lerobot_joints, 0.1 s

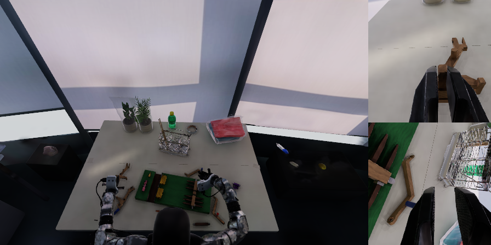R joints -36 -52 17 10 -17 -24 46, 373 -126 141, 60 63 -50, 50 20 84, 20. L joints -12 55 -1 23 -47 8 -10, 371 360 83, 95 8 -29, 6 -100 -8, 9. Camera -104 -17 1073, 69 -1 -73, 2 -100 3
{"right_j1.pos": -35.6, "right_j2.pos": -52.5, "right_j3.pos": 17.2, "right_j4.pos": 9.7, "right_j5.pos": -16.5, "right_j6.pos": -24.1, "right_j7.pos": 46.3, "right_grip.pos": 24, "left_j1.pos": -12.0, "left_j2.pos": 54.8, "left_j3.pos": -0.8, "left_j4.pos": 23.3, "left_j5.pos": -46.6, "left_j6.pos": 8.4, "left_j7.pos": -10.3, "left_grip.pos": 11}

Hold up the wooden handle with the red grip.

{"right_j1.pos": -39.1, "right_j2.pos": -51.2, "right_j3.pos": 19.6, "right_j4.pos": 13.2, "right_j5.pos": -24.3, "right_j6.pos": -34.0, "right_j7.pos": 40.0, "right_grip.pos": 31, "left_j1.pos": -11.4, "left_j2.pos": 54.8, "left_j3.pos": -3.9, "left_j4.pos": 17.8, "left_j5.pos": -39.1, "left_j6.pos": 1.9, "left_j7.pos": -7.3, "left_grip.pos": 0}
